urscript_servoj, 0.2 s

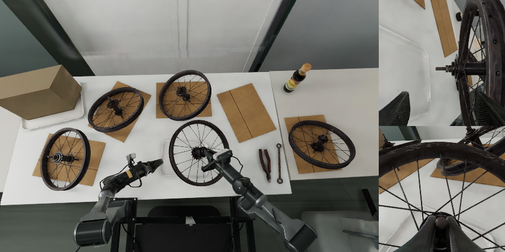R joints 41 53 -21 51 -3 -28, 231 -114 215, 73 54 -43, 45 -84 -30, 9. L joints 4 68 -8 78 -61 -112, 199 119 166, 47 -82 -32, -12 -42 90, 61. Camera 0 -10 1193, 34 -2 -94, -3 -100 1
servoj([0.7125, 0.9225, -0.3646, 0.8856, -0.0461, -0.4941]) # right
rq_move(232) # right
servoj([0.0632, 1.1924, -0.1346, 1.3670, -1.0685, -1.9493]) # left
rq_move(98) # left

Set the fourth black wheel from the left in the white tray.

servoj([0.7846, 0.9797, -0.3596, 0.8647, -0.1586, -0.3836]) # right
rq_move(255) # right
rq_move(97) # left
